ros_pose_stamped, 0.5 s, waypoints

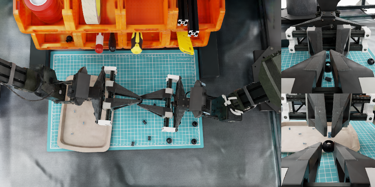R -62 -35 74, 13 99 0, 99 -13 0, 13. L -59 -20 99, -12 -99 1, -99 12 1, 2. Camera -176 -5 800, 18 -4 -98, -3 -100 3
right_pose: {position: {x: -0.0618, y: -0.0354, z: 0.0735}, orientation: {x: -0.530, y: -0.468, z: -0.532, w: 0.466}}
right_gripper: {position: 0.0133}
left_pose: {position: {x: -0.0592, y: -0.0195, z: 0.0985}, orientation: {x: 0.469, y: -0.524, z: 0.471, w: 0.533}}
left_gripper: {position: 0.0022}

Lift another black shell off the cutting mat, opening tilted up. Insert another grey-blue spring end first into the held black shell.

right_pose: {position: {x: -0.0620, y: -0.0355, z: 0.0729}, orientation: {x: -0.528, y: -0.472, z: -0.530, w: 0.466}}
right_gripper: {position: 0.0000}
left_pose: {position: {x: -0.0593, y: -0.0194, z: 0.0921}, orientation: {x: 0.472, y: -0.527, z: 0.468, w: 0.530}}
left_gripper: {position: 0.0000}
